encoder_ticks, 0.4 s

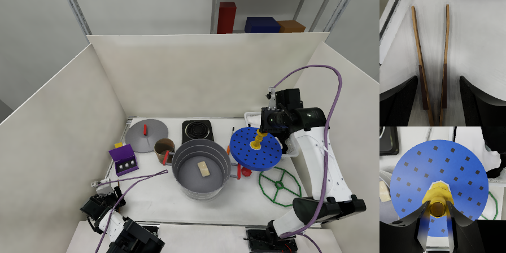R joints 7 94 118 -72 5 5, 375 -271 343, 66 0 -75, 1 -100 0, 23. L joints 63 48 6 -6 31 26, 154 450 24, 72 29 -63, 40 -91 4, 59. Camera -75 35 873, 65 4 -76, 3 -100 -2
2127,3119,3388,1230,2101,2101,23,2768,2591,2121,1984,2404,2349,59

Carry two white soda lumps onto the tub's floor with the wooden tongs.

2127,3119,3388,1230,2101,2101,0,2774,2639,2098,2086,2410,2357,60
